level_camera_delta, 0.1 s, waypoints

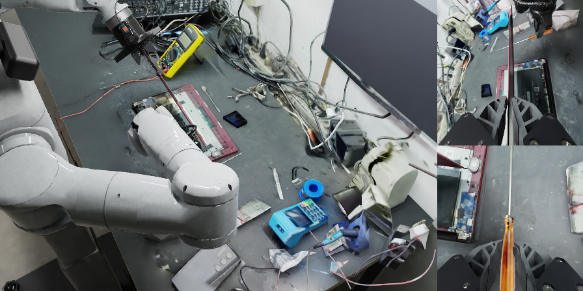R -92 926 631, 22 97 14, 56 0 -83, 18. L -171 760 890, 55 76 -36, -82 38 -44, 3. Camera 1001, 0 77 63, 100 0 0

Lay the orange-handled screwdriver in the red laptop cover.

R501497500501501501482 L500500500501500500497
